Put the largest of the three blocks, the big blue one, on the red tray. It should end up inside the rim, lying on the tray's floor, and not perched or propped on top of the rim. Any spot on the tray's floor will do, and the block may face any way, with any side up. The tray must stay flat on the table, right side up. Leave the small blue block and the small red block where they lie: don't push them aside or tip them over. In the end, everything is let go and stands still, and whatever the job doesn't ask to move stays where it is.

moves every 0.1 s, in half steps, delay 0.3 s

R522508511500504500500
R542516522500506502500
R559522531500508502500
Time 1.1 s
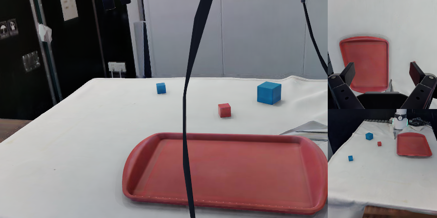C522 R475524441508600496527502596089e584436409

R561522531501508504500
R555522528502508502500
R553524526502508502500
R557524530502508502500
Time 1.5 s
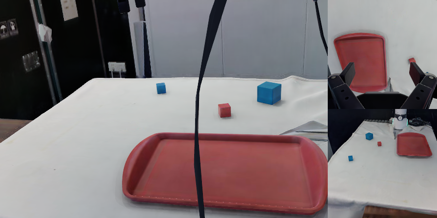C522 R484527445508600495532502595089e590434412

R559524531503508504500
R542516520
R539516518500504502500
R544520524502506500500
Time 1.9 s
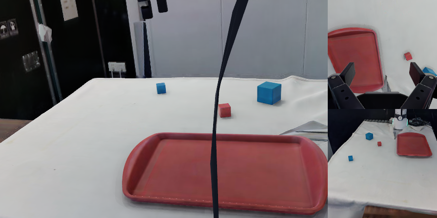C522 R497533453506600496538501592089e601432415

R560528533502508502500
R542518522501506504500
R539516518500506502500
R544522524502506500500
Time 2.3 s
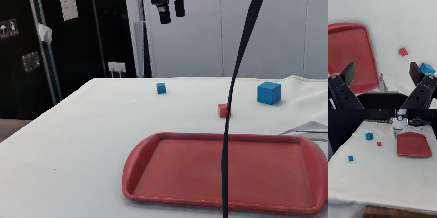C522 R507537458506600497542500591089e608432417

R559530531502508502500
R542518520501504504500
R539516518500504502500
R544522524502506500500
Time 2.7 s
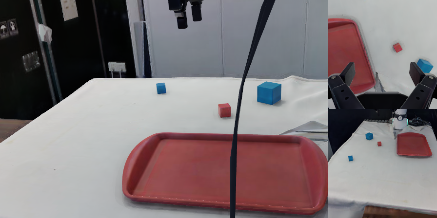C522 R517542463505600497547500588089e615432418

R559532531502508502500
R540520520501504504500
R537518517500504502500
R542524524502506500500
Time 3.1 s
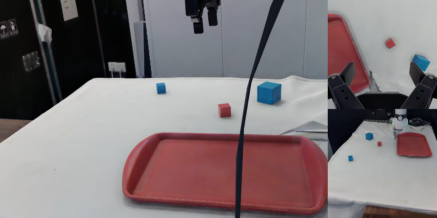C522 R525546467505600497550500587089e620433418

R559534531502508502500
R540522520501506504500
R535520517501504504500
R542526524502506502500
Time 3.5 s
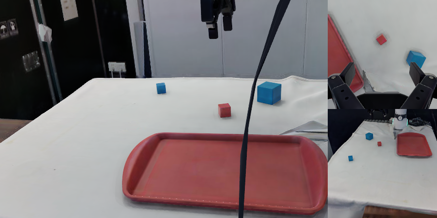C522 R535551472504600498554500584089e625433418

R557538530502508502500
R540526520
R531524516500504502500
R538530522502506500500
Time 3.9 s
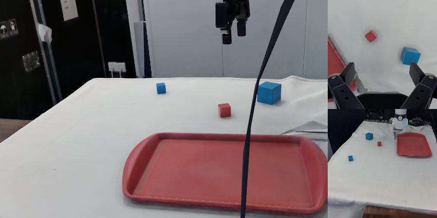C522 R546558478502600498559500581089e629434418

R555544530502508502500
R535528519
R529530516500504502500
R534538521502506500500
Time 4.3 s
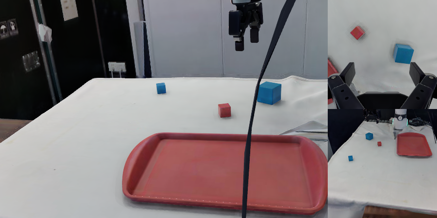C522 R555564482502600499562500578089e629434418

R547550527502508502500
R531532516
R518526509500504502500
R512528510
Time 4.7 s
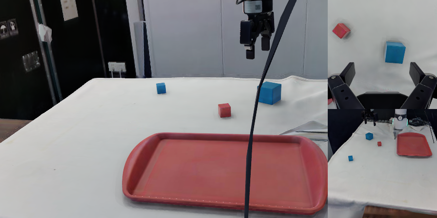C522 R562572486501600499566500575089e626434419

R514534510500504500500
R509526507500504502500
R507516503
R505516503
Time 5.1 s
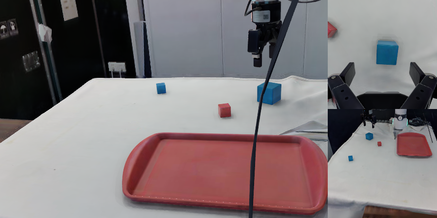C522 R566577488501600499568500574089e622433420

R500516502
R498516502
R500516502
R502514502
